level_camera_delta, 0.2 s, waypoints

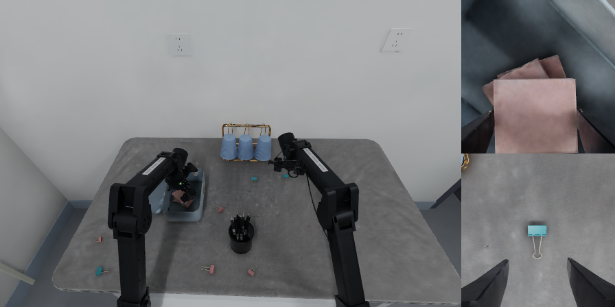R 235 770 654, 10 92 38, 97 -2 -23, 49. L -215 801 561, 2 99 12, 68 7 -73, 67. Camera 854, -1 71 71, 100 2 0

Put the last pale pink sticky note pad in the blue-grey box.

R500500500500500500501 L501497504503501499513
